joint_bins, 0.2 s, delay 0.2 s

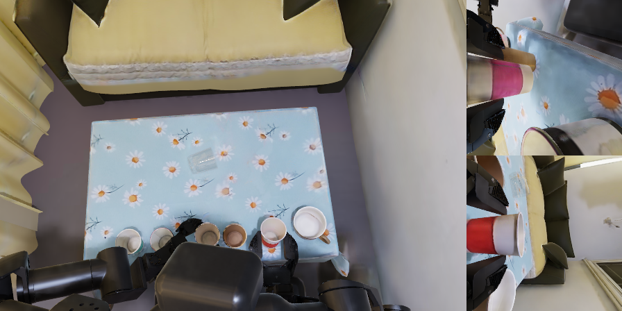R joints 9 -39 73 -92 -2 -46 -78, 247 -152 97, 100 -5 -6, -5 -99 -11, 70. L joints -44 67 -99 -135 -133 -17 -21, 248 33 88, 38 -66 -64, 87 50 0, 67. Camera 73 -36 1298, 33 -1 -94, -7 -100 -1

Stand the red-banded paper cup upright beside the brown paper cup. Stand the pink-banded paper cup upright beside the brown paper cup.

131 146 111 165 157 109 124 196 130 125 127 134 125 132 129 187
